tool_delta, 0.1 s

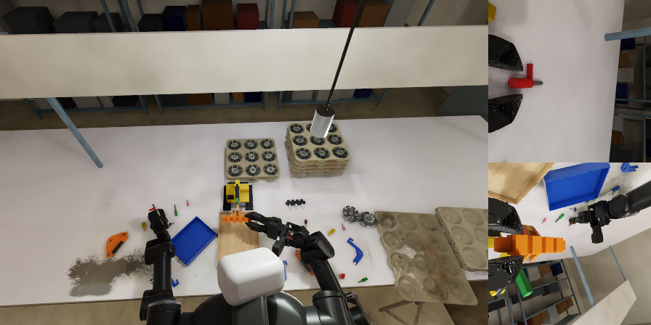R 11 1008 502, -88 22 43, -2 -91 42, 28. L -519 1247 667, -47 38 80, 86 1 50, 31. Camera 1258, 0 77 64, 100 0 0

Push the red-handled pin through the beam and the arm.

R500500500500500500472 L502500502500500500495
